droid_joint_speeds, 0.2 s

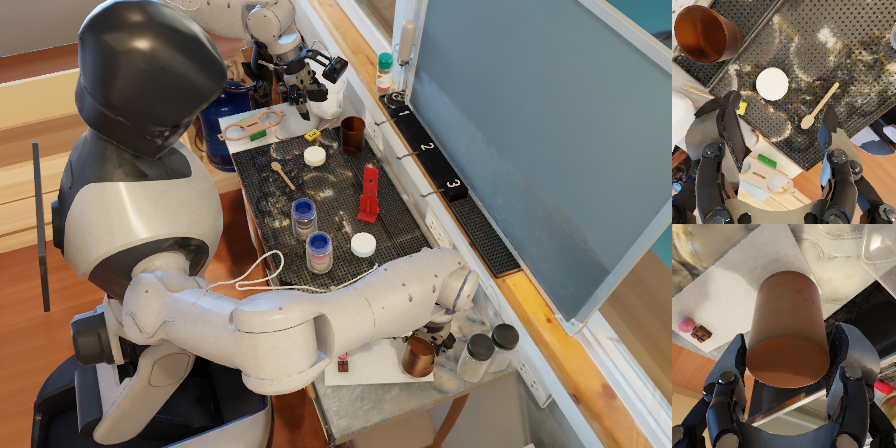R joints 62 -48 -71 -88 29 -23 67, 431 -379 104, -1 0 -100, 64 -76 -1, 66. L joints -61 -26 40 -106 -23 -11 -69, 426 261 213, 27 -26 -93, -70 -71 0, 60. Camera 106 -749 1082, 22 58 -78, 93 -36 0

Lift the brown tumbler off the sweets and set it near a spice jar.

[-0.17, -0.03, 0.01, 0.09, -0.06, -0.02, -0.12, 0.80, 0.00, 0.00, 0.00, 0.00, 0.00, 0.00, 0.00, 0.49]
